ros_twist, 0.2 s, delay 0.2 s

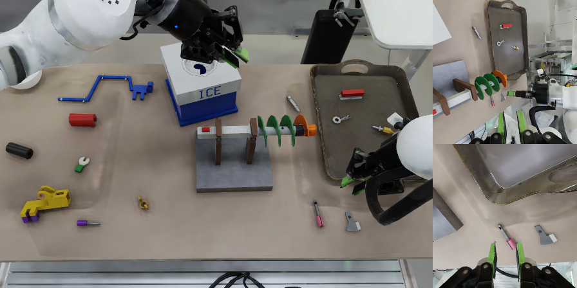R 327 -330 99, -2 39 -92, -47 -81 -34, 28. L 465 -56 362, 0 -71 -71, 0 -71 71, 16. Camera -13 -7 858, 51 -2 -86, -1 -100 2

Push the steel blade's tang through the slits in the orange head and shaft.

right_twist: {linear: {x: -0.061, y: -0.026, z: -0.027}, angular: {x: -0.59, y: -0.21, z: 0.96}}
right_gripper: {position: 0.028}
left_twist: {linear: {x: 0.000, y: 0.000, z: 0.000}, angular: {x: 0.00, y: 0.00, z: 0.00}}
left_gripper: {position: 0.016}
